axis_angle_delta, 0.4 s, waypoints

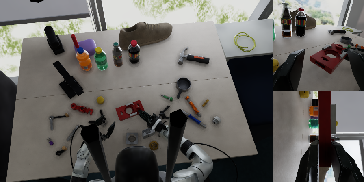R 340 -25 68, 69 73 -1, 1 1 100, 14. L 289 119 136, 81 -59 5, -59 -79 17, 57. Camera -27 12 1047, 44 -3 -90, -8 -100 -1

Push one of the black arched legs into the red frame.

right position: 0.0 0.0 0.0; gripper: 0.0
left position: 0.2 3.5 -1.0; rotation: 0.89 -0.22 -0.40 39.2; gripper: 3.9
